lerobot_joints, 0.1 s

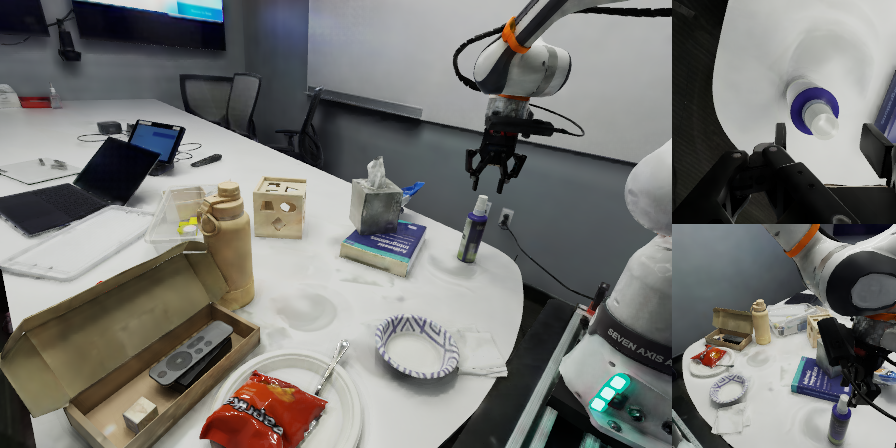R joints -28 0 -12 -135 2 129 11, 361 -292 215, -8 11 -99, 80 60 0, 58. Camera 71 564 489, 62 -65 -45, -70 -72 7
{"j1.pos": -28.1, "j2.pos": -0.3, "j3.pos": -11.6, "j4.pos": -135.4, "j5.pos": 2.3, "j6.pos": 128.6, "j7.pos": 11.3, "grip.pos": 66}

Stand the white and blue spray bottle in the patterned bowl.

{"j1.pos": -27.8, "j2.pos": 3.8, "j3.pos": -11.4, "j4.pos": -136.2, "j5.pos": 3.8, "j6.pos": 133.1, "j7.pos": 10.7, "grip.pos": 66}
